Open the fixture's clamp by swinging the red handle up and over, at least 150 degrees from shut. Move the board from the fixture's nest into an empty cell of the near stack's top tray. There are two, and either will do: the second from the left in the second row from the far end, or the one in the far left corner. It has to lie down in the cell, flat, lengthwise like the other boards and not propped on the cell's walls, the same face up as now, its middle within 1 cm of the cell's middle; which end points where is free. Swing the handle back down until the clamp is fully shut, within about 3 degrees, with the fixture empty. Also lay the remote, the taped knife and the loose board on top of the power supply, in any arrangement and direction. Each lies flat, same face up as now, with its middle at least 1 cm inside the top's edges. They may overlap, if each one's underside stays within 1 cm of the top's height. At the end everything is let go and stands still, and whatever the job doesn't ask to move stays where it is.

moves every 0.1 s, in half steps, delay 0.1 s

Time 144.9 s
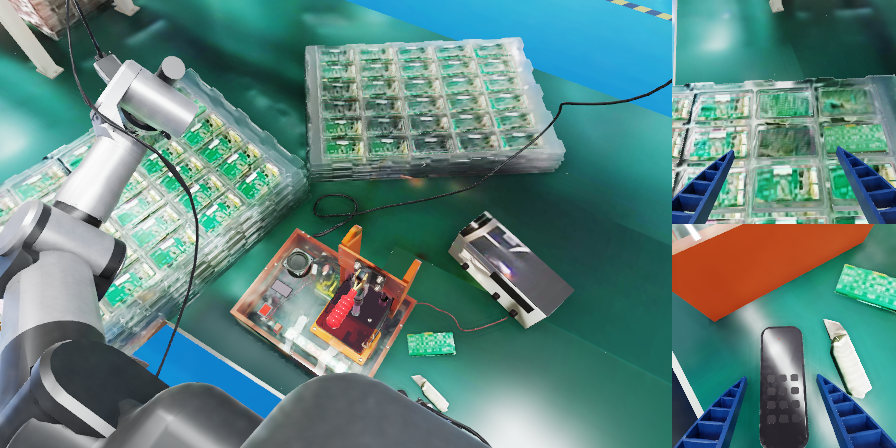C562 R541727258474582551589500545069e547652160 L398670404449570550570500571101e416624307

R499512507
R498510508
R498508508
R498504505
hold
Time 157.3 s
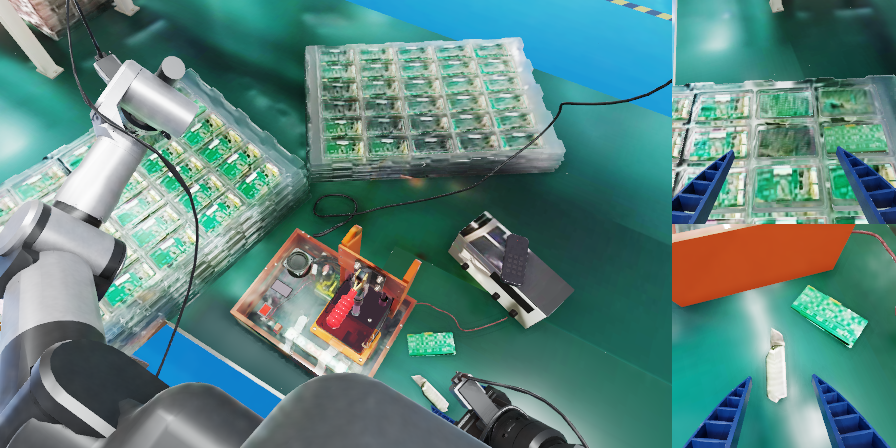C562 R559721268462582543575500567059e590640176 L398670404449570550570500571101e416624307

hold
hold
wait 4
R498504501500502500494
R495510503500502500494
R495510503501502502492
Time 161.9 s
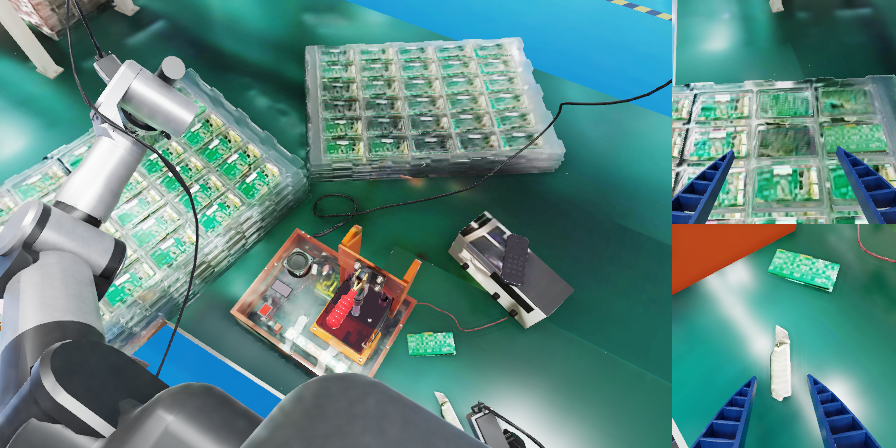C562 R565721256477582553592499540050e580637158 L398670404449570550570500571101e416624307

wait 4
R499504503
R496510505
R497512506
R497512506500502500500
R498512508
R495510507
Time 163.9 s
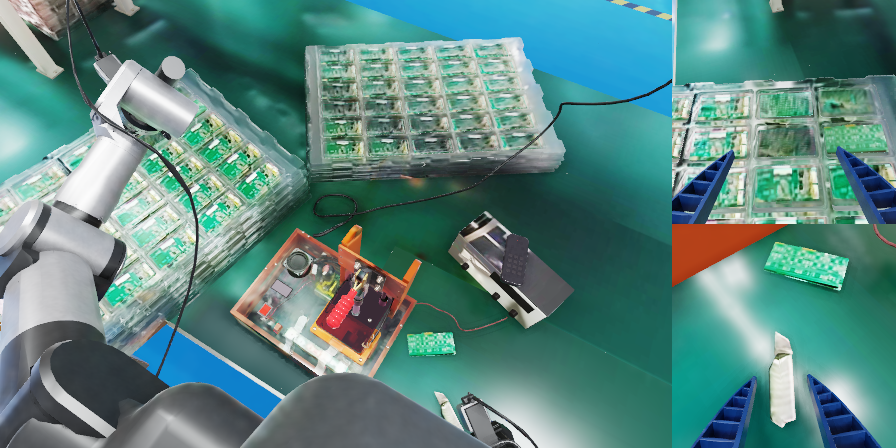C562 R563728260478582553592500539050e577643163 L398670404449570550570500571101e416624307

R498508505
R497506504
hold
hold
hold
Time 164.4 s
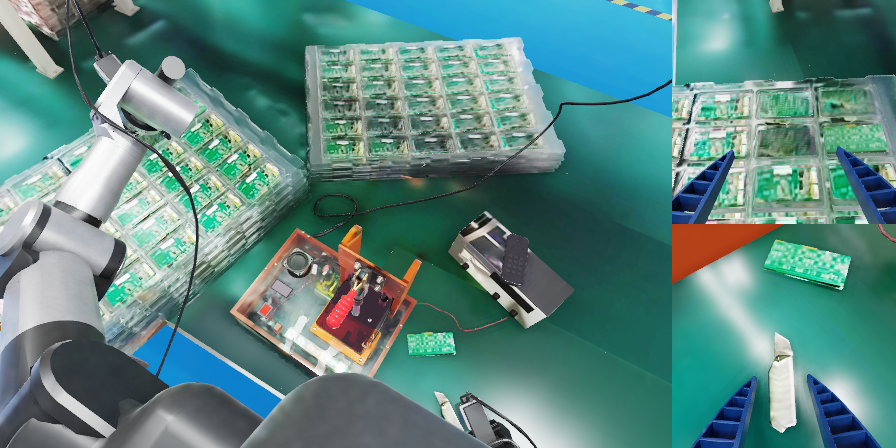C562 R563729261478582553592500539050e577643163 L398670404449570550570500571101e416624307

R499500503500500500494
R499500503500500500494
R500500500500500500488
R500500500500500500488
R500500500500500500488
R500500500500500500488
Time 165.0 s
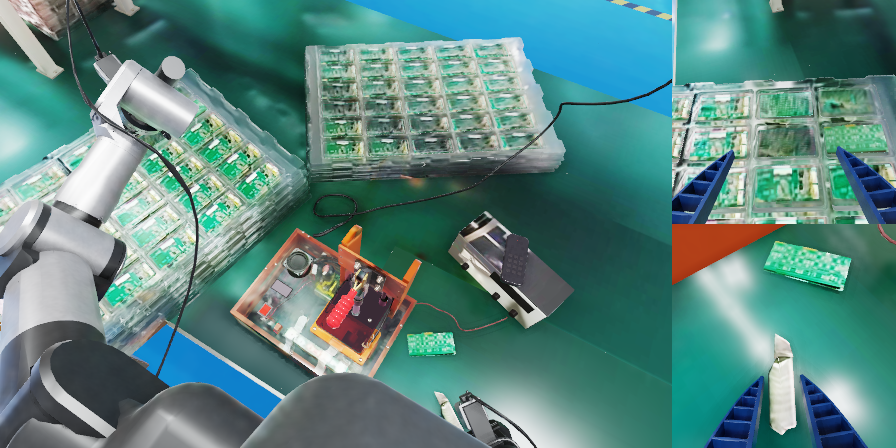C562 R563729261478582553592500539032e577643163 L398670404449570550570500571101e416624307

R500500500500500500488
R500500500500500500488
R500500500500500500488
R500500500500500500494
R500500500500500500494
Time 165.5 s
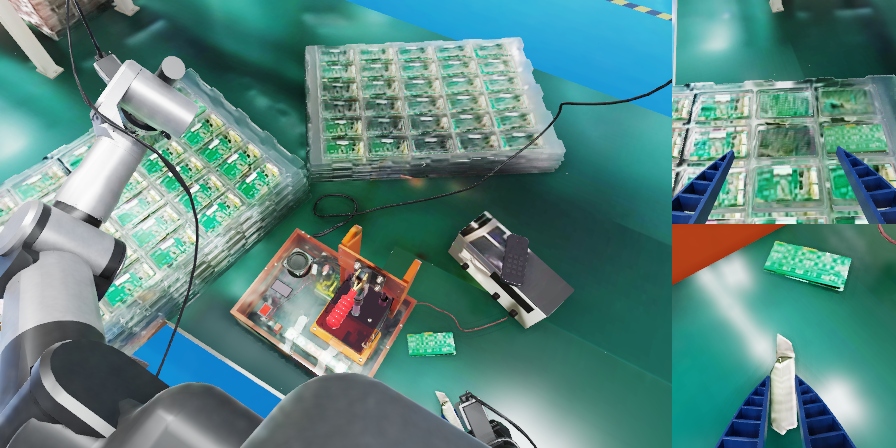C562 R563729261478582553592500539023e577643163 L398670404449570550570500571101e416624307

R501474502500502500494
R502446504500502500504
R513426536500508500500
R522422563500514500500
R522432579504514498500
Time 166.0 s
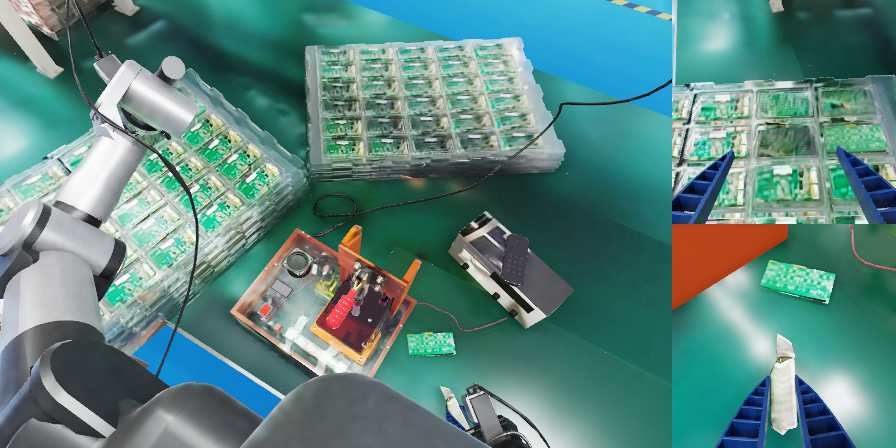C562 R566716268482583553595501531023e579644167 L398670404449570550570500571101e416624307

R519450574504512498500
R516458569503512501500
R514470547504510498500
R515472546502510499500
R513468554500512500500
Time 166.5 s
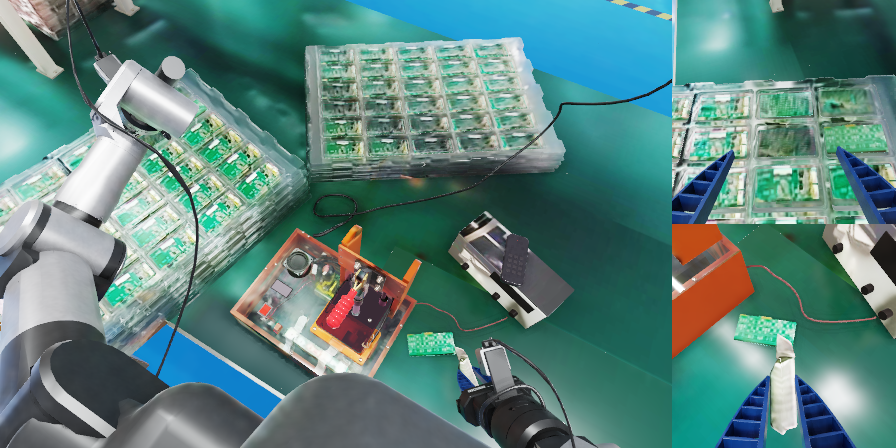C562 R569707282488582555598500521023e580648179 L398670404449570550570500571101e416624307

R520460568502514499500
R514472547502508499500
R515474549502508499500
R518474556500514500500
R519466569503514501500
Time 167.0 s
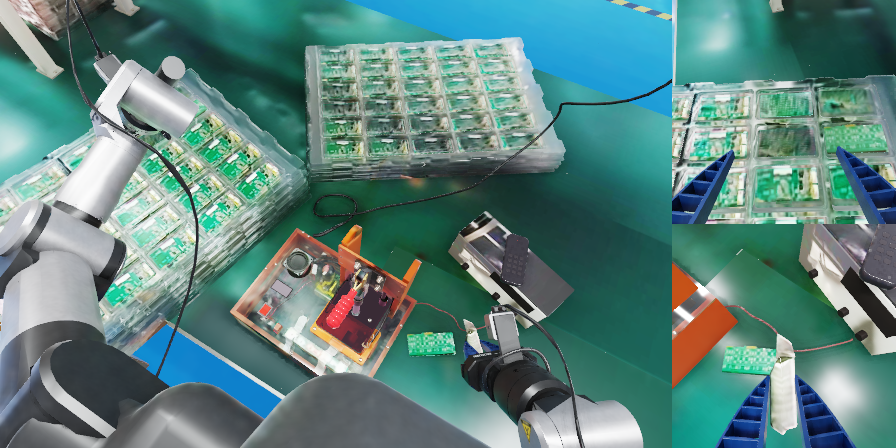C562 R573701294493582556599500512023e581650190 L398670404449570550570500571101e416624307

R512478548502510499500
R515482549500510500500e517488550
R518484559498514501500e520482559
R524478571501514497500
R512486548502508499500
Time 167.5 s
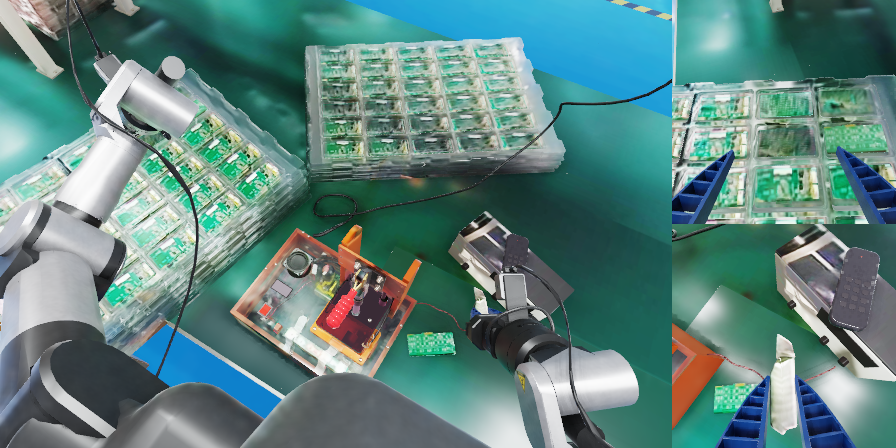C562 R578696309500582557600500500023e583648205 L398670404449570550570500571101e416624307

R510492549500510500500
R518494560500516500500e502482560
R516488573500516500500e503476569
R514492547499508498500
R512496548500508500500
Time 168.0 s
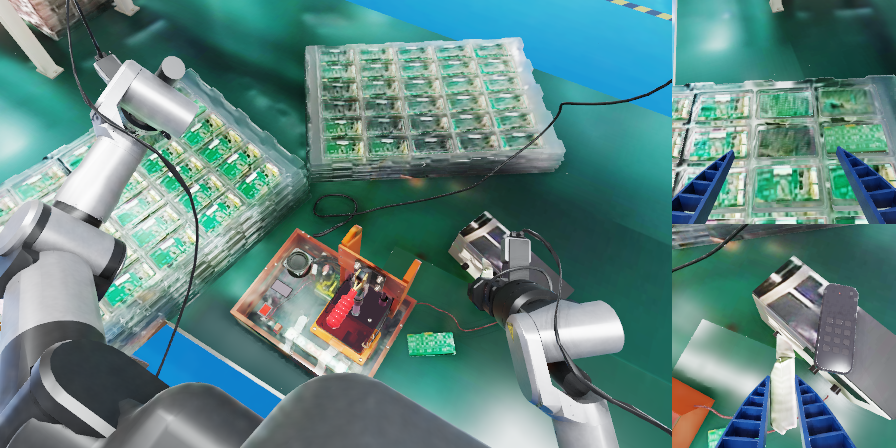C562 R581694322506582557599500489023e582645219 L398670404449570550570500571101e416624307

R517500561500514500500
R517496575502516499500
R510496549500510500500
R511500546500510500500
R517502557500514500500
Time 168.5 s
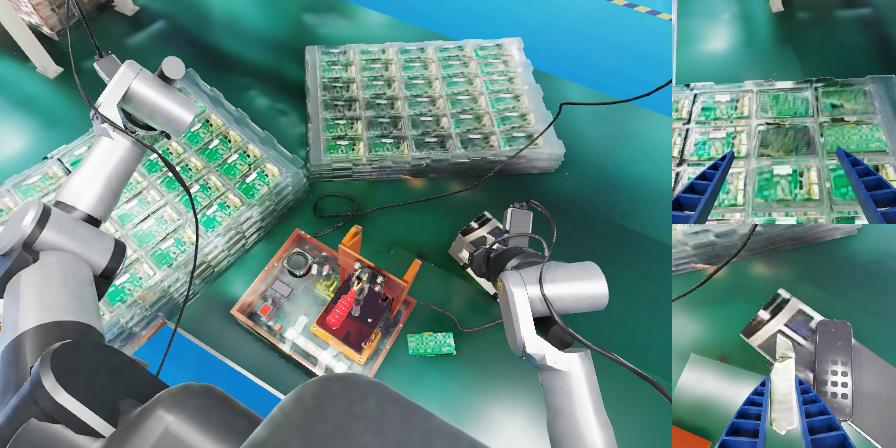C562 R586695336513582556598499478023e578640232 L398670404449570550570500571101e416624307

R513500559501512502500e486460559
R512498548501510502500e490460549
R510498524499506498500
R503510514
R501520511500502500500
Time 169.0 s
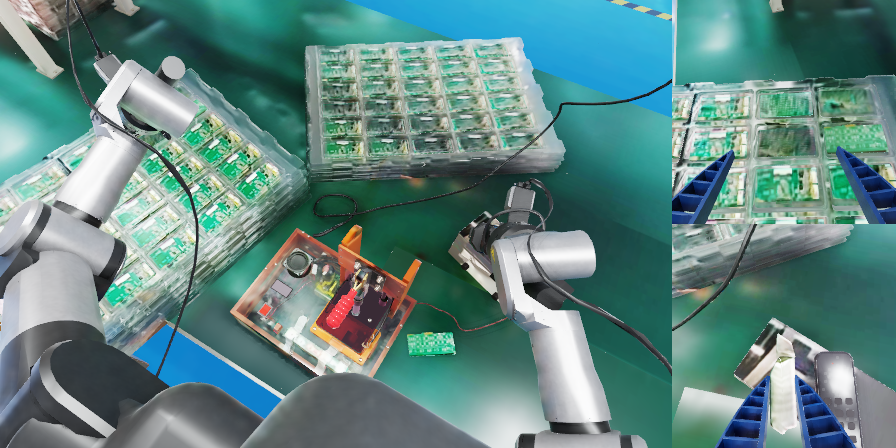C562 R588696346517582555596500471023e575634242 L398670404449570550570500571101e416624307

R502522508
R502516508
R502514508500502500500
R501514506
R498510505e505486509
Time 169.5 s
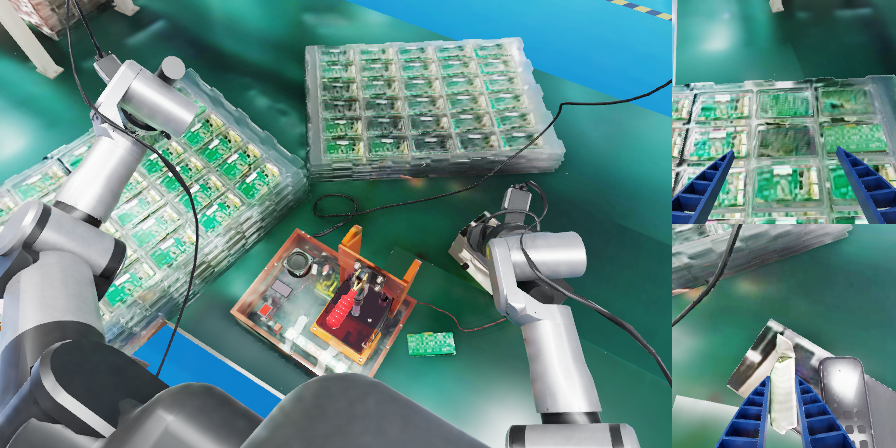C562 R588701348517582555595501469023e573633244 L398670404449570550570500571101e416624307

R499510503e507486505
R509508500
R506508499
R504502500
hold
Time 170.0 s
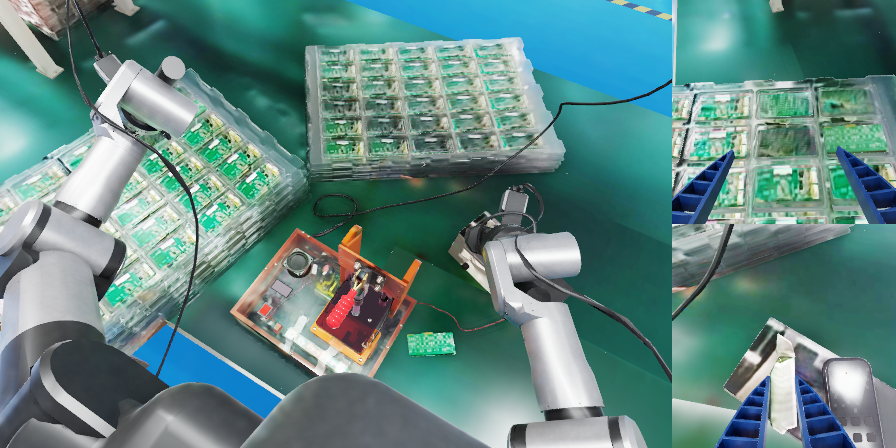C562 R589702348518582555595500469023e573632245 L398670404449570550570500571101e416624307

hold
hold
R500500500500500500515
R500500500500500500515
R500500500500500500510
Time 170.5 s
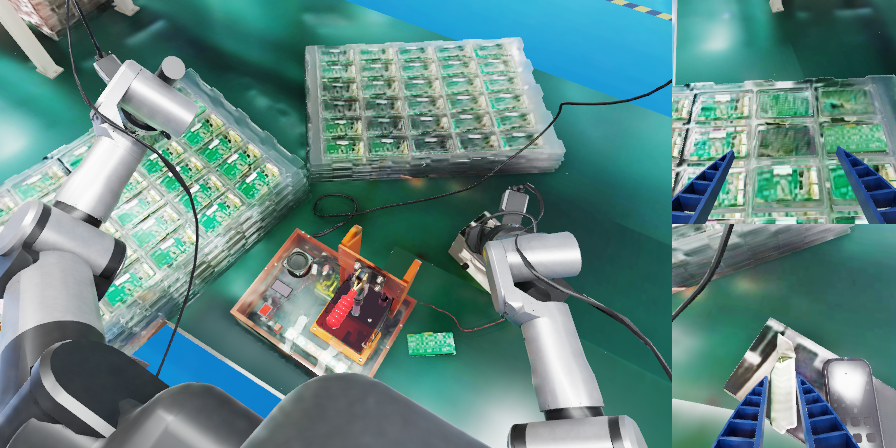C562 R589702348518582555595500469035e573632245 L398670404449570550570500571101e416624307

hold
hold
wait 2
R499474498
R499448498
R494452489498484496500
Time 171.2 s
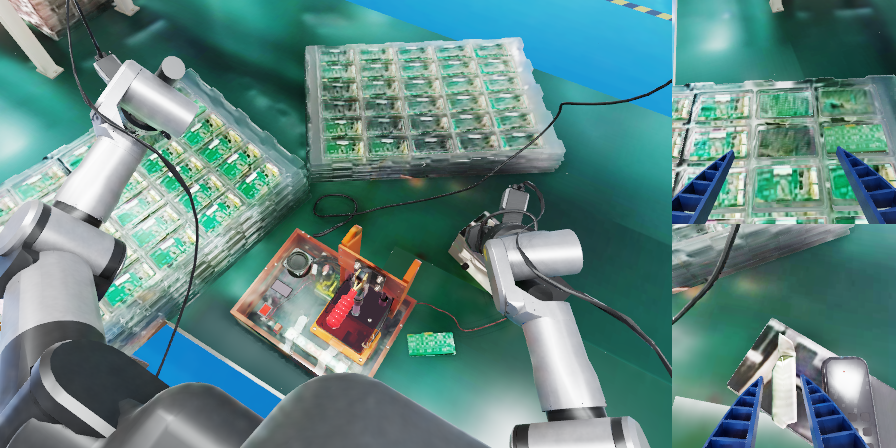C562 R588696347516582554596500472037e576631243 L398670404449570550570500571101e416624307

R486468478495470496500
R485490467494466494500
R486502465494466494500
R486506465493466495500
R486504465493466495500
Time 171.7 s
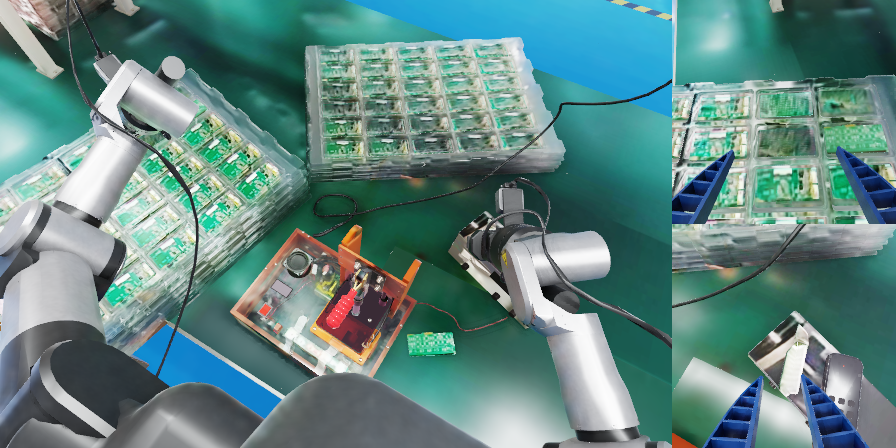C562 R583694341504584554600495500037e582631238 L398670404449570550570500571101e416624307

R486502465494466494500
R486504465494466494500
R486504465493466495500
R486502465493466495500
R487502466493466495500
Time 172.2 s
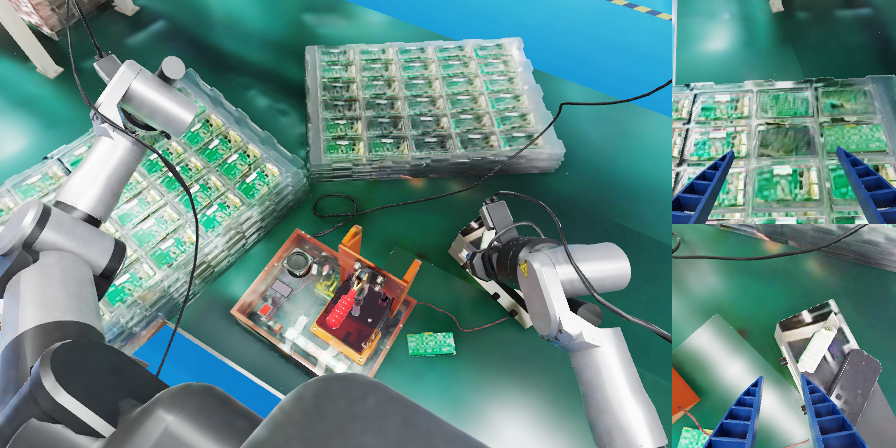C562 R578693333491587549594491533037e587630234 L398670404449570550570500571101e416624307

R484504465493466495500
R485502467494466494500
R485502467494464494500
R487506466493464495500
R487510466493466495500
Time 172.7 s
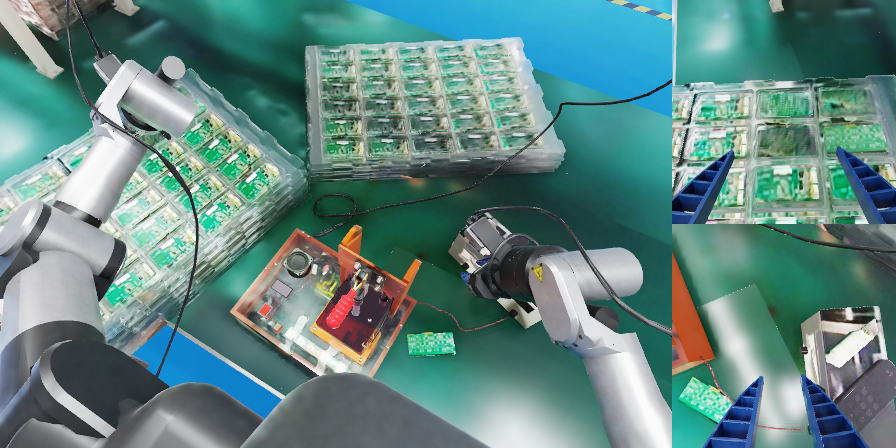C562 R573695323480590538575490565037e590628232 L398670404449570550570500571101e416624307

R488514465494466494500
R487518464494466494500e514484497
R485520463493466495500e513482500
R490520464494464494500
R488520465494466494500
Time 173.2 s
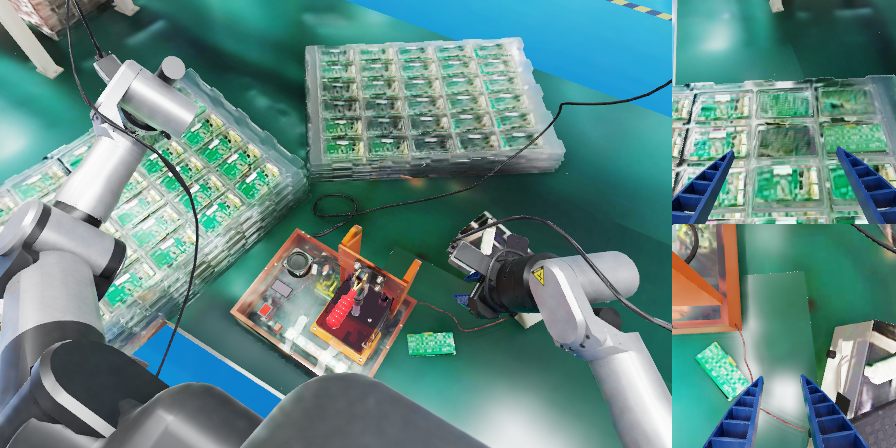C562 R568699315474593527552490585037e592626232 L398670404449570550570500571101e416624307

R490522464493468495500
R486520465493466495500
R484520465493466495500e503484510
R481520465493464495500e504482512
R493520465494464492500
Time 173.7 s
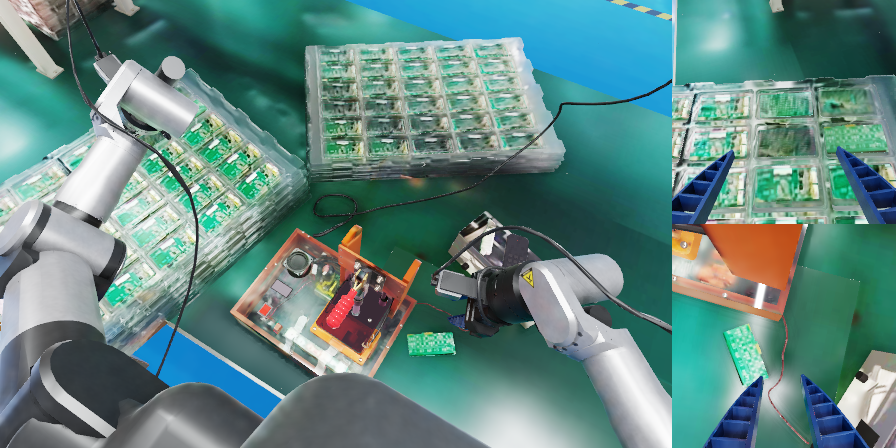C562 R564704306472595513521493597037e592625234 L398670404449570550570500571101e416624307

R490522464494466494500
R483522464494466494500
R480534470493468495500e491494516
R481540481494474497500e484496522
R491538487495480496500
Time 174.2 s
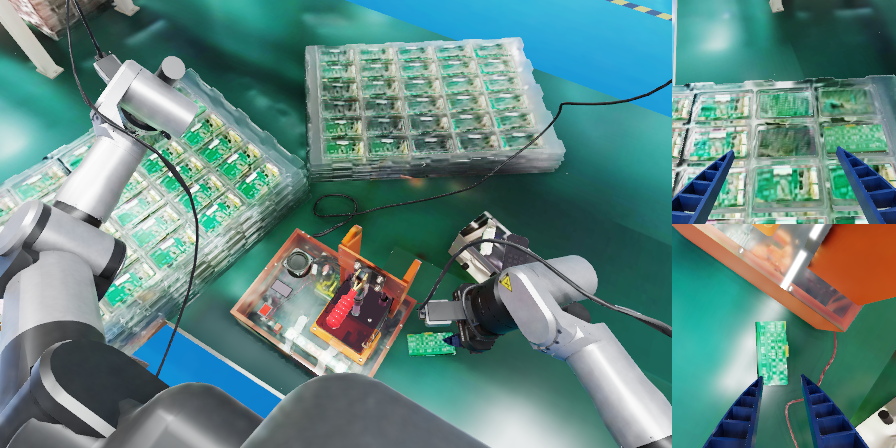C562 R561711299474597500492498600037e590624236 L398670404449570550570500571101e416624307

R493526490499488498500
R494522497499492498500
R494524497497494499500
R492522498
R496518497500496500500e496494509
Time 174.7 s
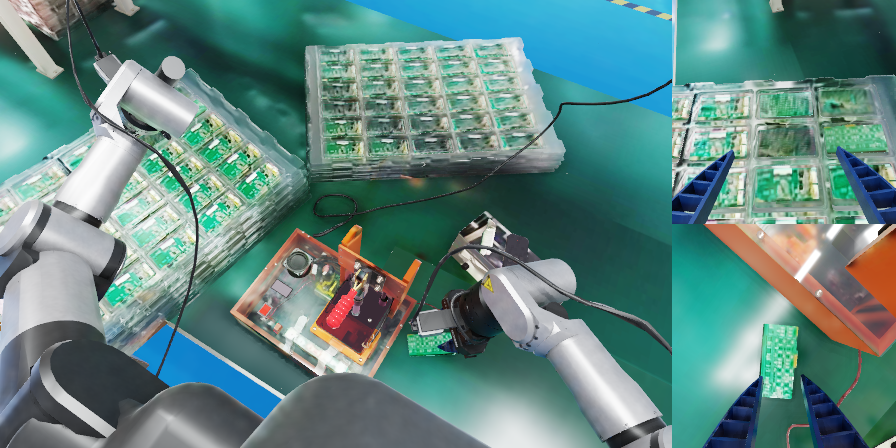C562 R559717298475597497485499599037e587625239 L398670404449570550570500571101e416624307

R495516496e498492508
R505514497498496496500
R502514499
R495512498499496498500
R497506499
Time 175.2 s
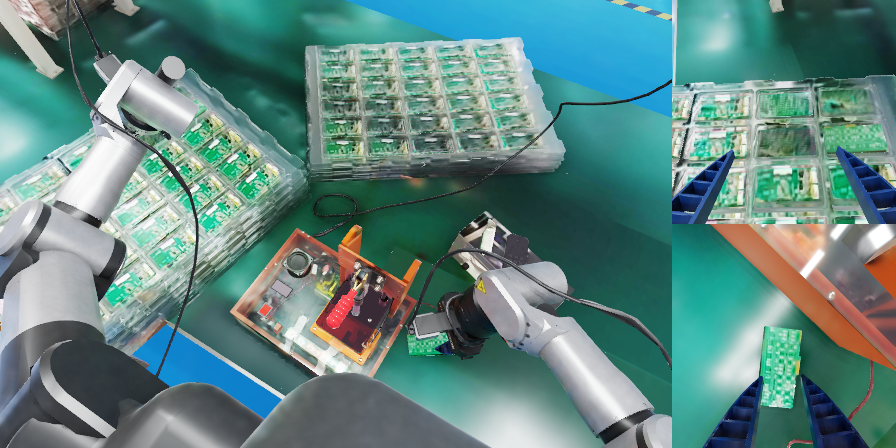C562 R558721297476597495481500598037e585625241 L398670404449570550570500571101e416624307

hold
hold
hold
hold
R499506498500502500526
R499512498500506500526
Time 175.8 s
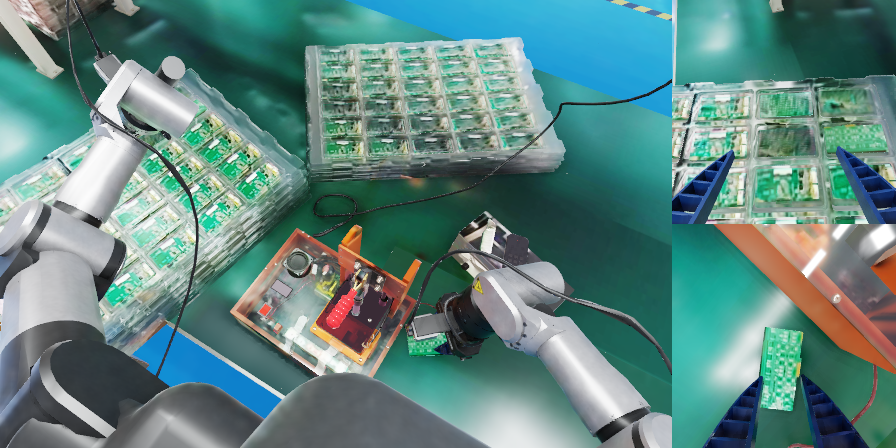C562 R558721297477597496481500598054e585626241 L398670404449570550570500571101e416624307

R500514496500506500514
R499516494
R499516494498504501500
R499514494
R498514496
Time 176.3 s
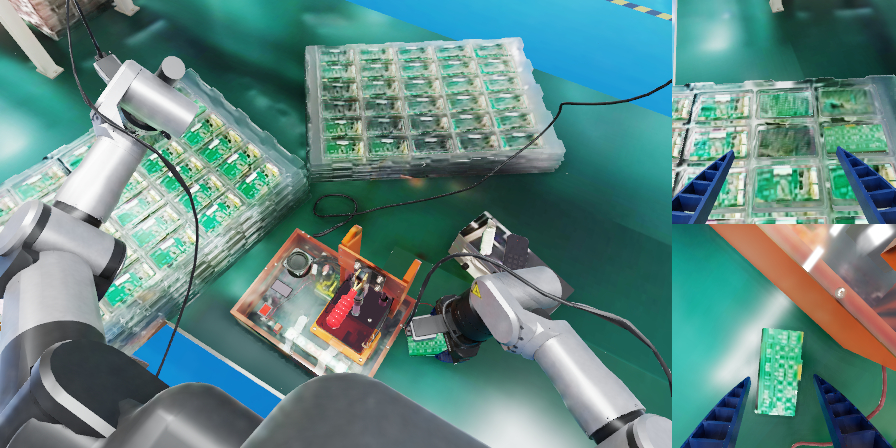C562 R558724297477597496484500599062e584627241 L398670404449570550570500571101e416624307

R495516496
R495514496
R497514495
R496514497
R497514495
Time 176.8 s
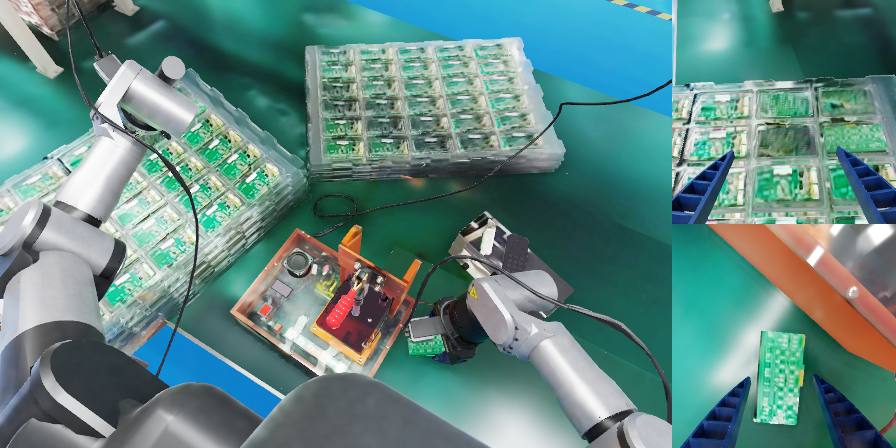C562 R557727297476597496485500599062e582628241 L398670404449570550570500571101e416624307

R498514496
R498514496
R496514497
R498512496
R500512496
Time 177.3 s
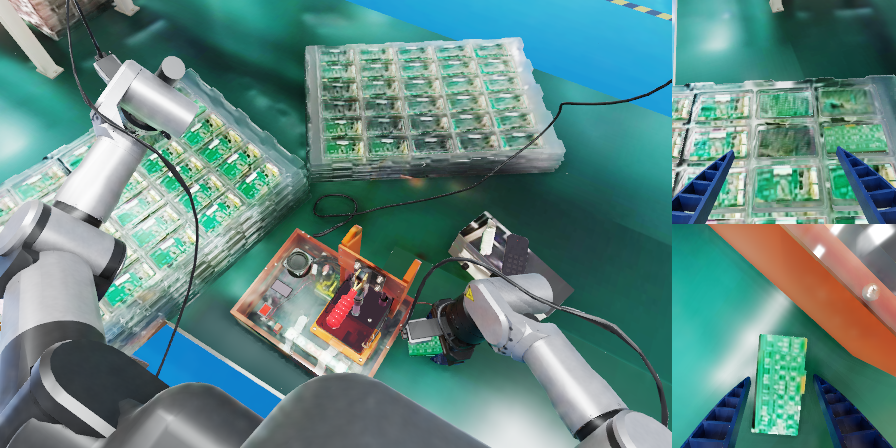C562 R557729297476597496485500599062e581629242 L398670404449570550570500571101e416624307

R500512496
R500500500
R500500500
R499500498
hold
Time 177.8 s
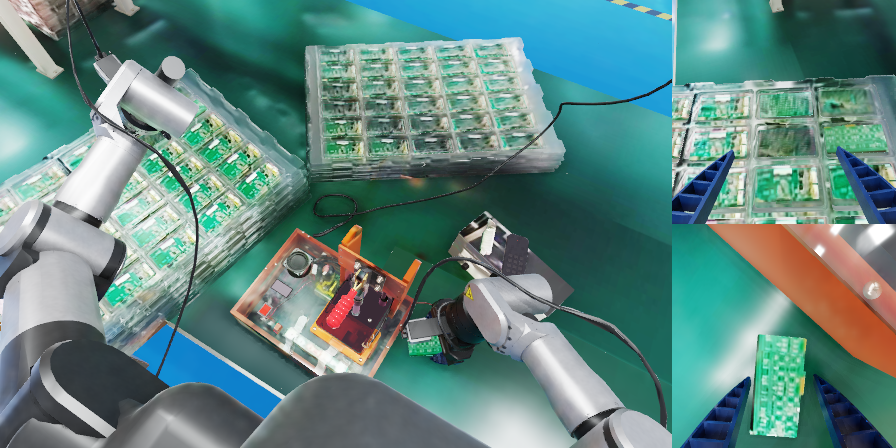C562 R557729297476597496485500599061e580629242 L398670404449570550570500571101e416624307

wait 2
R501500497500500500495
R502500499500500500495
R504500498500500500492
R502500499500500500492
R502500499500500500492
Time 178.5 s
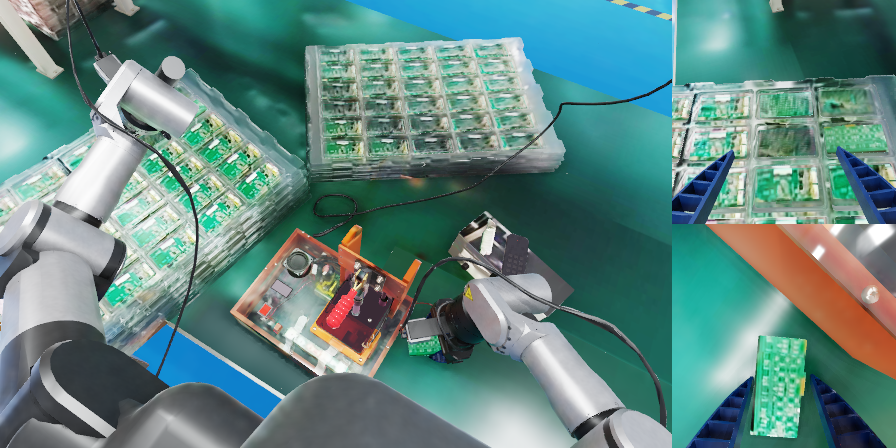C562 R557729297476597496484500599051e580629242 L398670404449570550570500571101e416624307

R502500499500500500492
R502500499500500500492
R502502499500500500495
R502502499500500500495
R498484479500500500506
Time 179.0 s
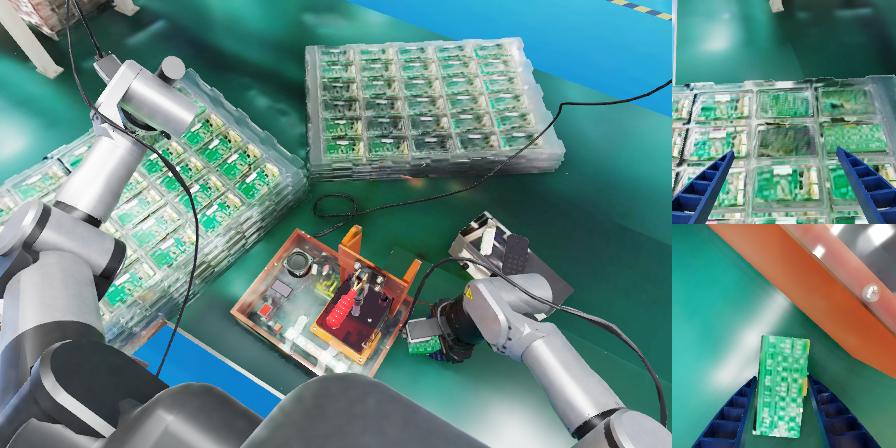C562 R557729297476597496485500599049e584628239 L398670404449570550570500571101e416624307

R495468460
R500456444500508500500
R504452439500516500500
R521456471500526500500
R531462506501534502500
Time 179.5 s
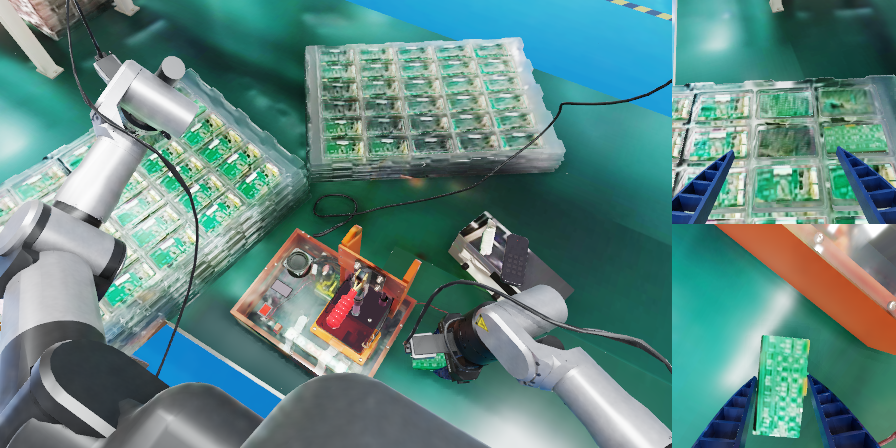C562 R558719286477597499497501600049e594625231 L398670404449570550570500571101e416624307

R538462525501536502500
R540462524500536500500
R542460528502538499500
R539460527503538501500
R539460527501538502500
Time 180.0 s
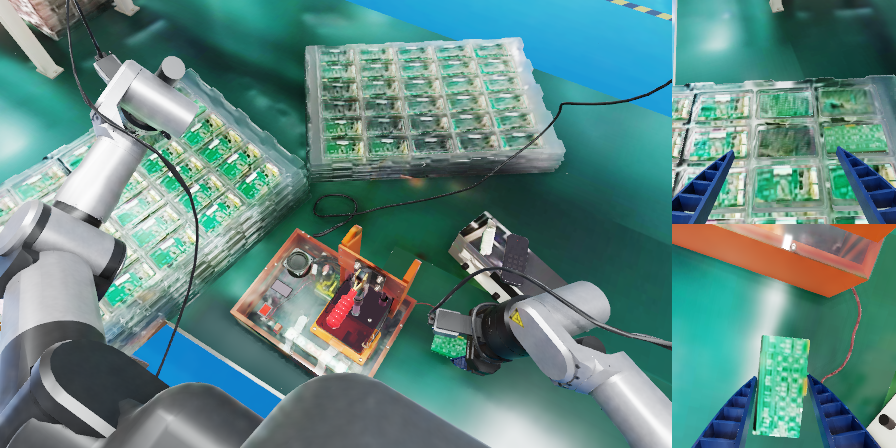C562 R568710292477597507531500595049e598620228 L398670404449570550570500571101e416624307

R539460527500538500500
R542460528502538499500
R542462528502536499500
R541464526500536500500
R541464526500538500500
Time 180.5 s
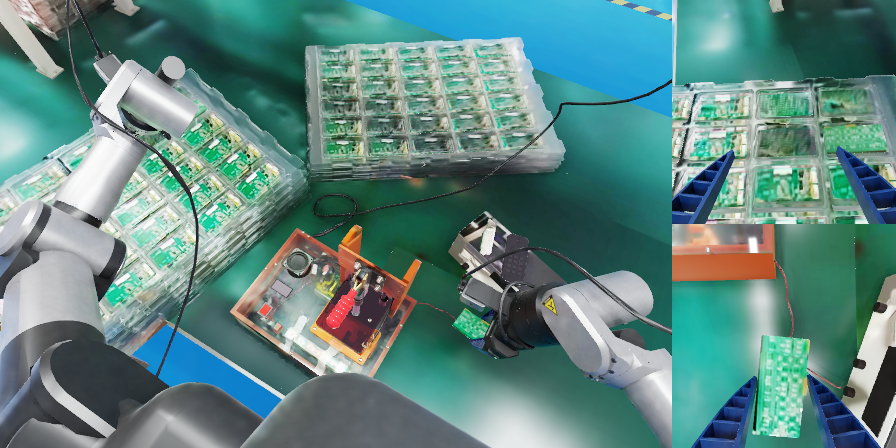C562 R579700299481597515564501577049e601615227 L398670404449570550570500571101e416624307

R542468528502538499500
R542472528502538499500e506476506
R541480526502538499500e504478507
R545484526502538499500
R543492525500538500500
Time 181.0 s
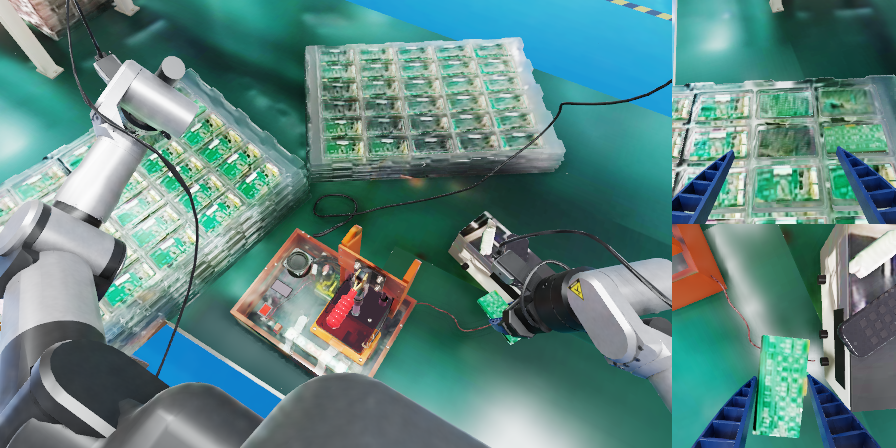C562 R588695304487597520585500553049e602611228 L398670404449570550570500571101e416624307

R541494526500538500500
R536496529500536500500
R537496528502536499500
R537496528503538501500
R537498528503538501500
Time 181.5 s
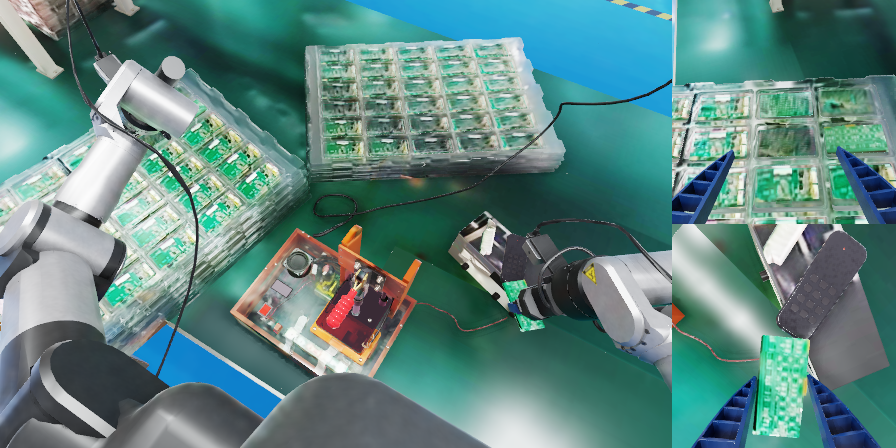C562 R599695310495597523598500521049e600611232 L398670404449570550570500571101e416624307

R537498528500538500500
R537498528500538500500
R537498528502538499500
R536498526503536501500
R535498527501536502500
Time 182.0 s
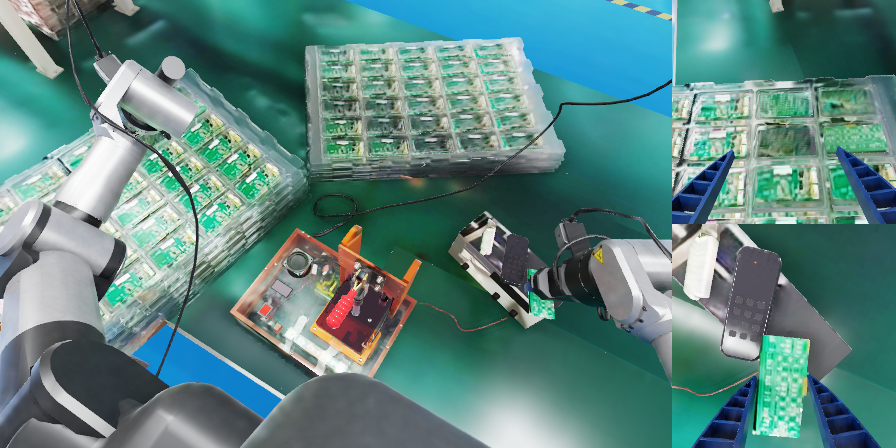C562 R609695316503597524599500487049e595611238 L398670404449570550570500571101e416624307

R535500527500536500500
R519500519500522500500
R507510510502510499500
R503520505
R501526502501504502500
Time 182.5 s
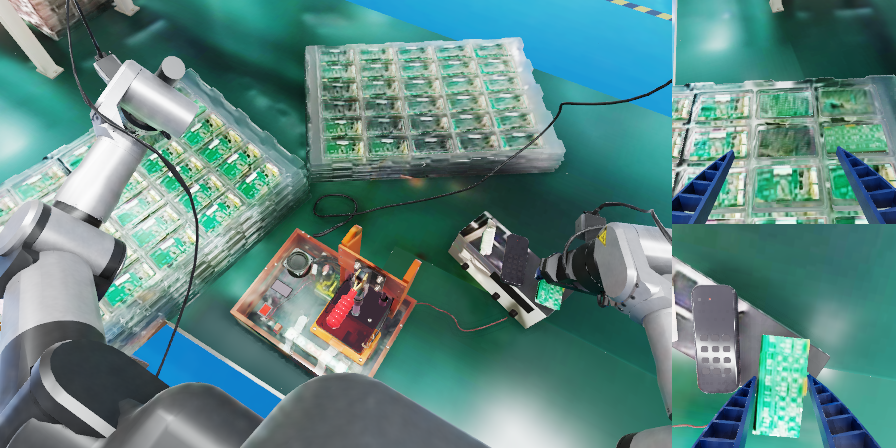C562 R614697319508597523595500469049e590611244 L398670404449570550570500571101e416624307

R502524499
R501518502
R499516503500504500500
R499510503
R499510503
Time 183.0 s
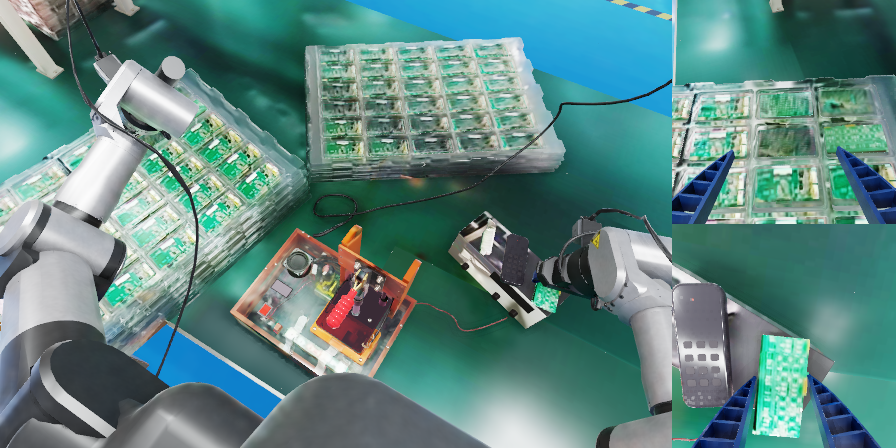C562 R615701319508597523594500467049e587613246 L398670404449570550570500571101e416624307

R498514501
R496508502
R498504501
hold
hold
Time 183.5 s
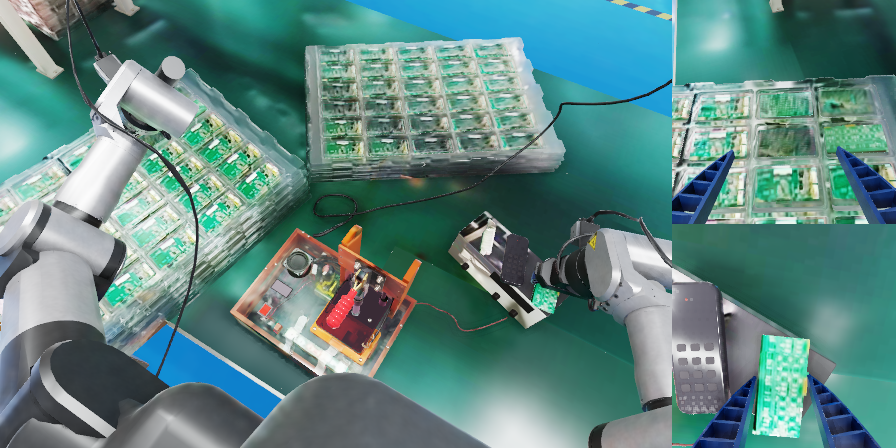C562 R615702319508597523594500467049e586613247 L398670404449570550570500571101e416624307

R496502502
R496502502
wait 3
R498500501498500501514
R498500501498500501513
R499498503501500502508
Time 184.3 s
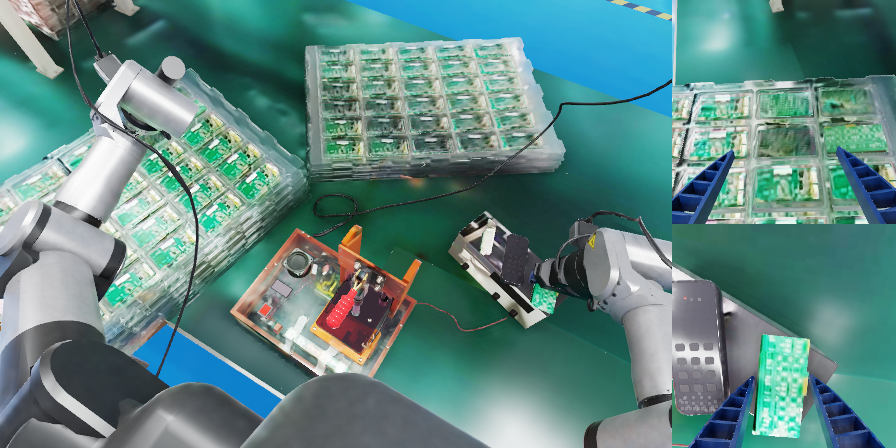C562 R614703320508597522594500467061e585613247 L398670404449570550570500571101e416624307

hold
hold
R504498498
R502476499
R499456498
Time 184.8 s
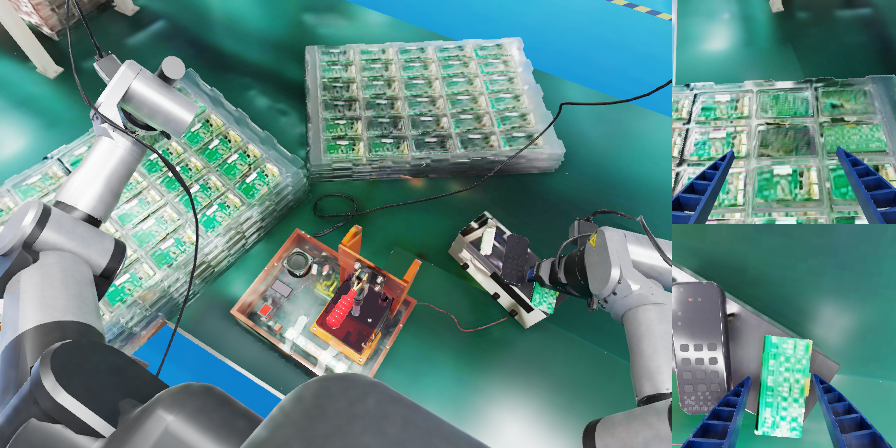C562 R614701320507597523594501467061e587612246 L398670404449570550570500571101e416624307

R486434496
R472420494
R453418493
R443420492
R439424492
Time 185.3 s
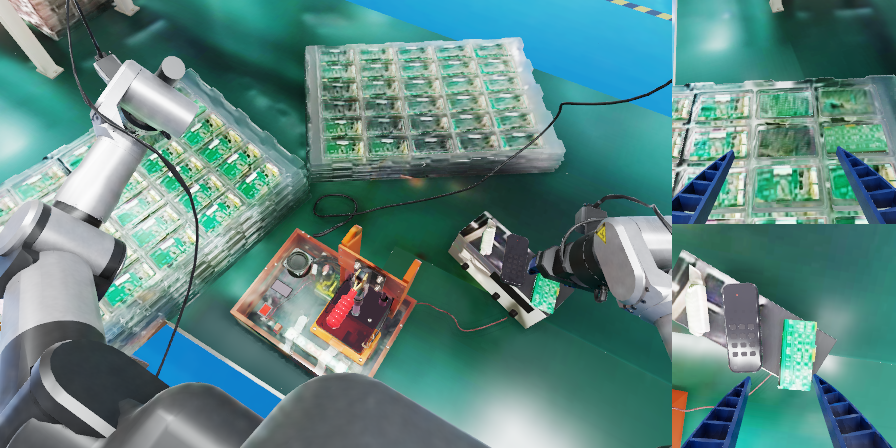C562 R605684317507597522594501466061e596605239 L398670404449570550570500571101e416624307

R443426492
R452436494
R462448497e506454499
R481472499e504464500
R504488500
